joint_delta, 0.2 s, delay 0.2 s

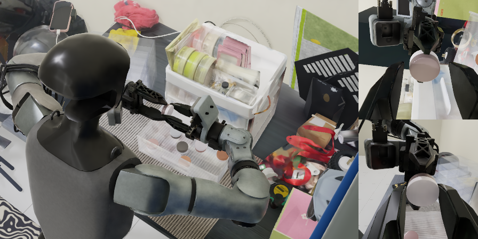R joints -63 -59 73 5 72 -31 58, 238 -3 231, -12 99 -1, 99 12 -1, 29. L joints -57 70 -62 -2 28 -49 21, 233 15 229, 11 -99 0, -11 -1 -99, 44. Camera -275 -425 1093, 47 37 -80, 61 -79 0

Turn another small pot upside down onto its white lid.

R500500500500500500500489 L492490498504494505492500
